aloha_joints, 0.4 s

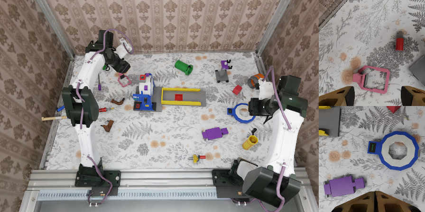R joints -24 63 68 -70 -17 -19, 237 -357 219, 48 9 -87, 0 -99 -10, 0. L joints -6 124 119 -55 13 37, 529 207 164, 45 -28 -85, -70 -70 -14, 45. Camera -158 1 948, 49 3 -87, 0 -100 -3
[-0.101, 2.159, 2.077, -0.954, 0.222, 0.637, 0.49, -0.418, 1.094, 1.180, -1.218, -0.298, -0.331, 0.00]

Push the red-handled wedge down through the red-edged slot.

[-0.132, 2.248, 2.041, -0.916, 0.285, 0.644, 0.47, -0.418, 1.094, 1.180, -1.218, -0.298, -0.331, 0.00]
